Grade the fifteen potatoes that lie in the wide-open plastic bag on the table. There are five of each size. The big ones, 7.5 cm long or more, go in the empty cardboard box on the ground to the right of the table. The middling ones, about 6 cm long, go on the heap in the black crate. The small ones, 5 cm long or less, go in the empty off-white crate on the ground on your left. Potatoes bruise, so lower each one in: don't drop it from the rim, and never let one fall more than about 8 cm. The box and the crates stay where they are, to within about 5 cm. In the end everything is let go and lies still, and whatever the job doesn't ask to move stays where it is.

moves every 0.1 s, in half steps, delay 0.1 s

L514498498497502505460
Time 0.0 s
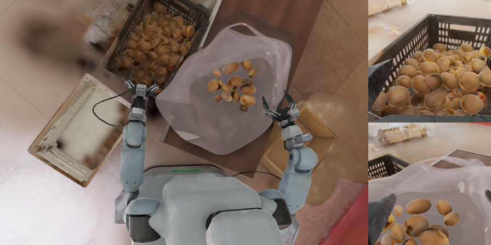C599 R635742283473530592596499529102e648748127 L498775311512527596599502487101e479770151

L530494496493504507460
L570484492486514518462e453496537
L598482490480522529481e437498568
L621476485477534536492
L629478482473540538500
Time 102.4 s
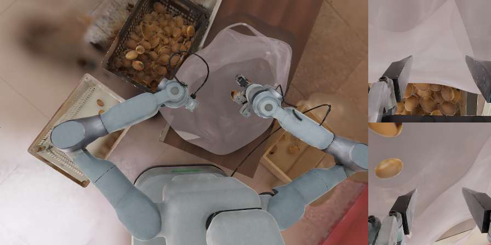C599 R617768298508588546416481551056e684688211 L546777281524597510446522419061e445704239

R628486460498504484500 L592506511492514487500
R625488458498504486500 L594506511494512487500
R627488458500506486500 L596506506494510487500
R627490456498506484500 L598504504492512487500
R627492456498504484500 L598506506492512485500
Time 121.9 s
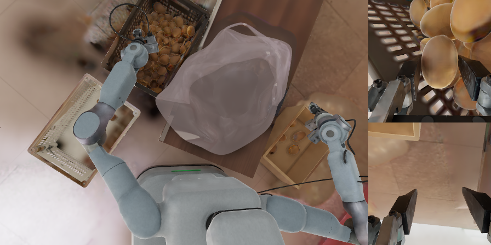C599 R707767268541582541419511558056e689685150 L494808361501581559521558421051e452721239

L500484500
L500460500
L496440503
L499418504
L501408504
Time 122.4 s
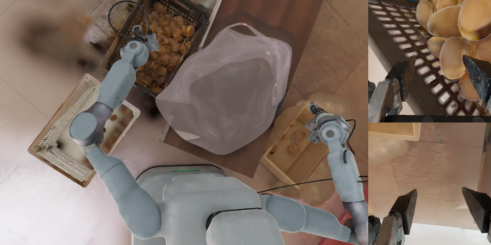C599 R707767268541582541419511558056e689685150 L494798360501581558521557420055e450717239

L503424506
L503448504
L500476500
L496488503
L496496501
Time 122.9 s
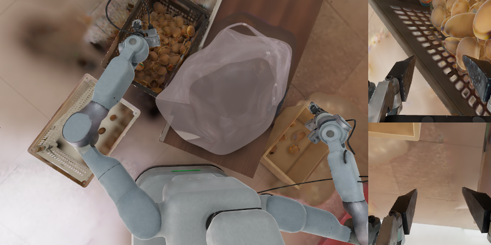C599 R707767268541582541419511558056e689685150 L494787361502581559520558421055e447712239

L496498501
L496498501
L496498501
L496498501
hold
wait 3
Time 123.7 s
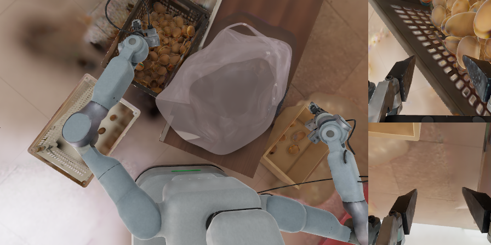C599 R707767268541582541419511558056e689685150 L494787361502581559521558421055e447711239

hold
hold
hold
hold
hold
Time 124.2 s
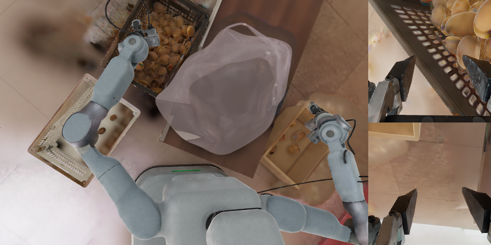C599 R707767268541582541419511558056e689685150 L494787361502581559521558421055e447711239

hold
hold
hold
hold
hold
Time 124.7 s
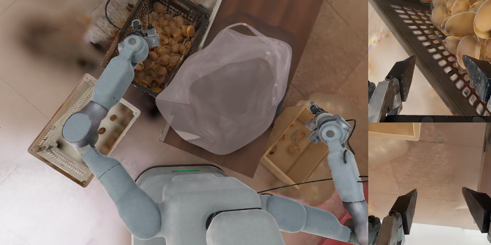C599 R707767268541582541419511558056e689685150 L494787361501581559521558421055e447711239

done
